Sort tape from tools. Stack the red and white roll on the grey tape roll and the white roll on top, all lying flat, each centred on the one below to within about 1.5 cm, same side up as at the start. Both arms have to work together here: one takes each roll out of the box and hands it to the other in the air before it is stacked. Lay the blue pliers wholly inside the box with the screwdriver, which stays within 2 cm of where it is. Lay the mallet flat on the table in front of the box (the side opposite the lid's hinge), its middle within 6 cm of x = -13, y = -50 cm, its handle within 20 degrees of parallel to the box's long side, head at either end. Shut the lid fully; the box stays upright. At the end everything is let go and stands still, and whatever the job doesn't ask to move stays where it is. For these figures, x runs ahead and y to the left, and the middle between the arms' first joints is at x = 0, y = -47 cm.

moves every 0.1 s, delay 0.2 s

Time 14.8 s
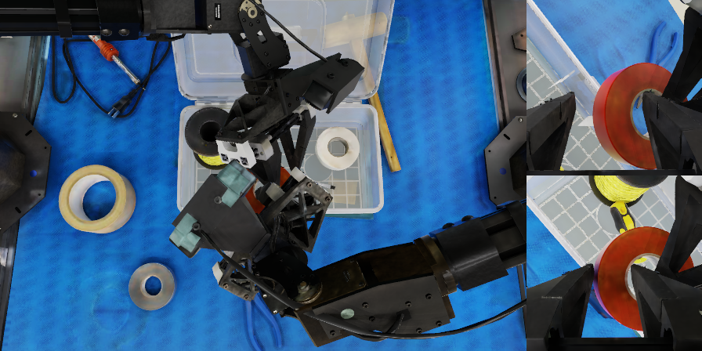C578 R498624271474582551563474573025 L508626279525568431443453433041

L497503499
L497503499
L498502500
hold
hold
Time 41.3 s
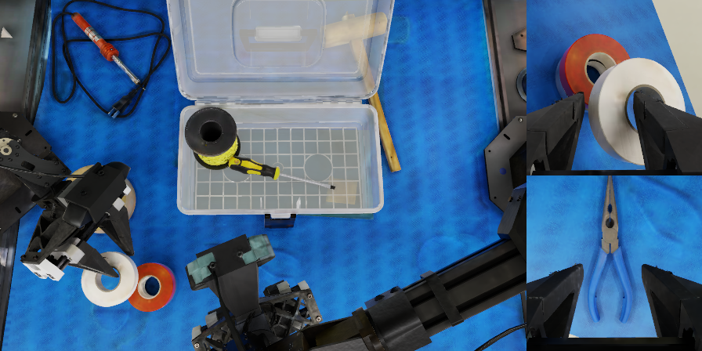C578 R497642238490597521593501538040 L450641251544567441464453420029

R499510500 L509503497
R498520501 L518506494
R498531503 L526508492
R499535505501501498500 L527508491
R500532506 L525506492
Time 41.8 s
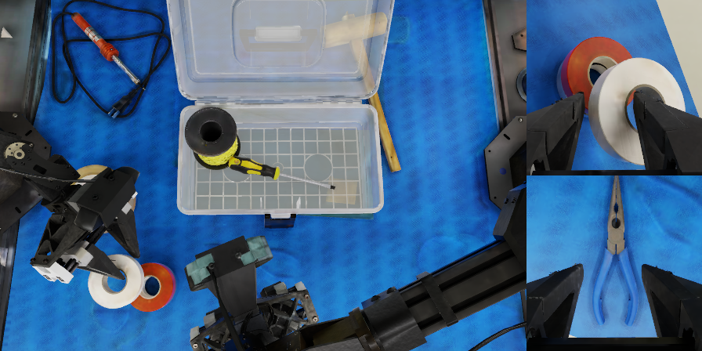C578 R496645238489597520593502538040 L453643250543568441465452419029

R501528506 L517507495
R502524505 L510508498
R504520503 L506507499
R504514504 L505503499
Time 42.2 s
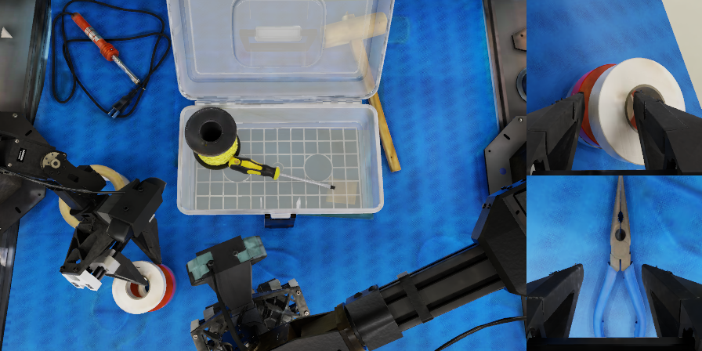C578 R495654238490597521593502537040 L459647248544568441465453419029

R504511503 L503503499
R504512503 L502503499
R504514503 L502504499
R504513503 L501504498
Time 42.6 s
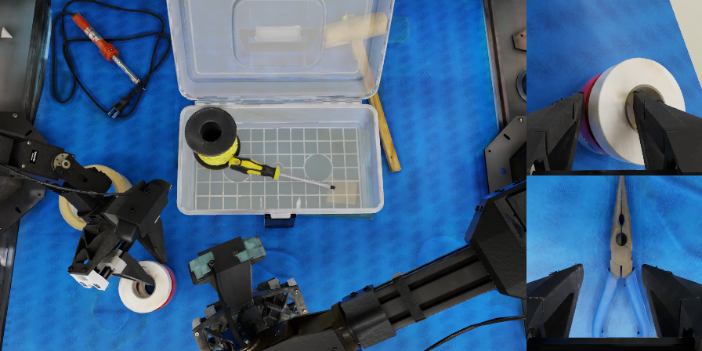C578 R495658238490597521593502537040 L460650248544568441465453419029

R504513504 L500505499
R505511504 L499503499
R504509504 L499501499
R504506504
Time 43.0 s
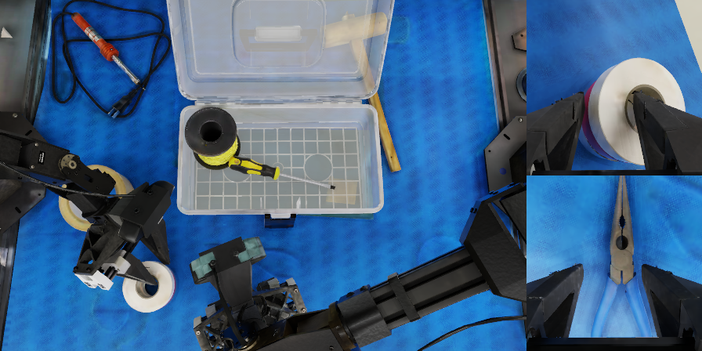C578 R495661238490597521593502537040 L461652248545568441465453419029

R504505503 L498499499
R504504503 L499499499
R504504503 L499498499
R503503503
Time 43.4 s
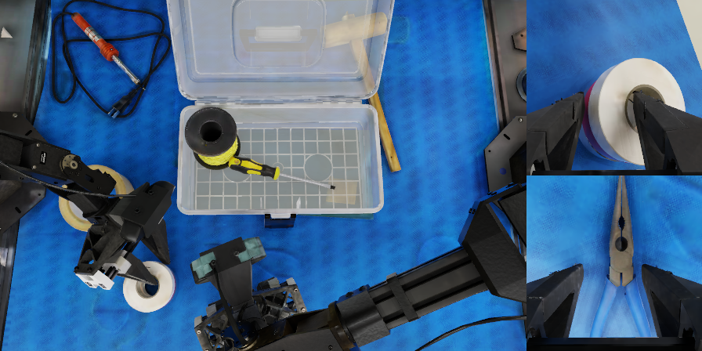C578 R495662238490597521593502537040 L461652248545568441465453419029

R502502502
R501501501
hold
hold
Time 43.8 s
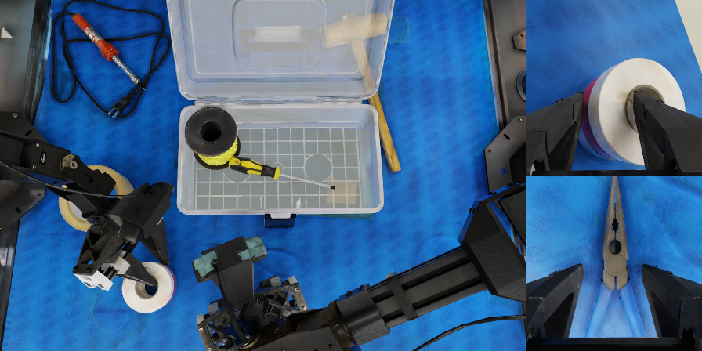C578 R495662239491597521593501537040 L461652248544567441465453419029

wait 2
R500500500500500500460 L501499500501500500514
R500500500500500500460 L501500500501500500514
R500500500500500500475 L501500500500500500511
R500500500500500500479
